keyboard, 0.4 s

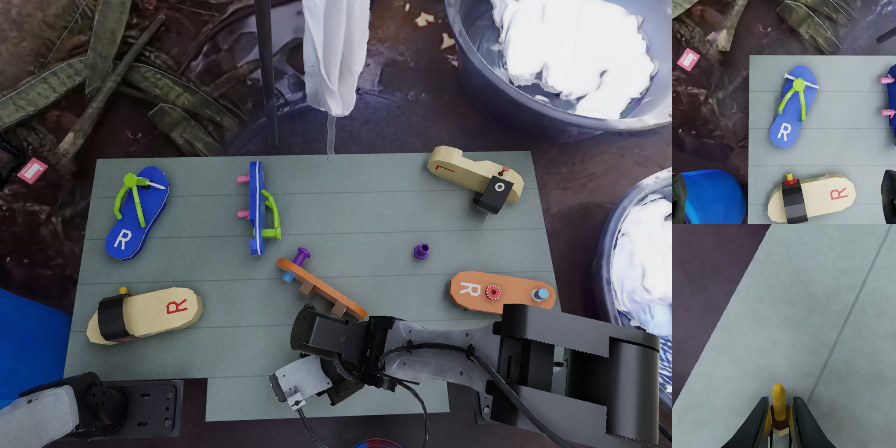R -25 773 -26, -46 84 -30, -48 5 87, 12. L -385 423 209, -2 88 47, 100 -1 5, 98. Camera 883, 2 95 31, 100 -2 0

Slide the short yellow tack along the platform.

R> d45 r2 w11 i7 e1 l13 x12
